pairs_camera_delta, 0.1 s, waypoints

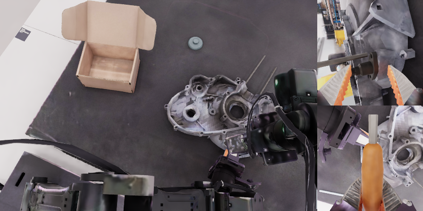R 233 85 560, 2 25 97, -16 -96 25, 18. L 209 128 691, 39 -65 65, -17 64 75, 45. Camera 750, 0 -33 -94

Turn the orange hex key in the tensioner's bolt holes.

R: position x=-2 y=-1 z=-1 rotation rx=+0.2 ry=-0.9 rz=+0.4 grip=-18 | L: grip=-1
